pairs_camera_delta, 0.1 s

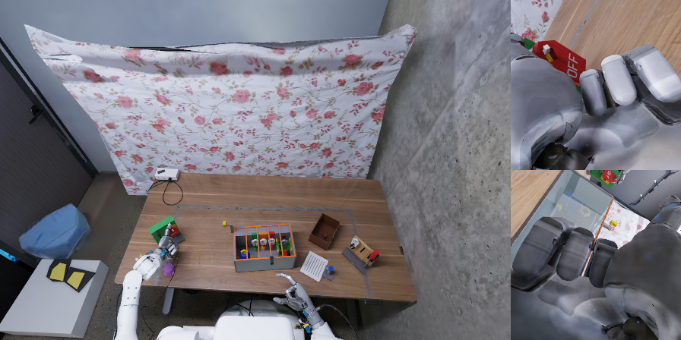R 91 511 1116, -99 -10 12, -16 66 -73, 90, tips -66 -111 234, -62 -218 233, -22 -137 133, -3 -139 130, 16 -145 125. L -408 314 1323, 55 -64 54, 1 65 76, 90, tips -88 113 220, -90 220 218, -35 144 124, -15 144 123, 4 153 118. Camera 1332, -2 -65 -76

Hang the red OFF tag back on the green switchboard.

R: position x=+0 y=+0 z=+0 rotation rx=-0.1 ry=+0.0 rz=+0.0 grip=+2 thumb thumb_x=+0 thumb_y=+0 thumb_z=+0 index index_x=+0 index_y=+1 index_z=+0 middle middle_x=+0 middle_y=+0 middle_z=+0 | L: position x=+1 y=+2 z=+1 rotation rx=-0.3 ry=+0.1 rz=-0.1 grip=+3 thumb thumb_x=+0 thumb_y=+0 thumb_z=+0 index index_x=+0 index_y=+0 index_z=+0 middle middle_x=+0 middle_y=+0 middle_z=+0
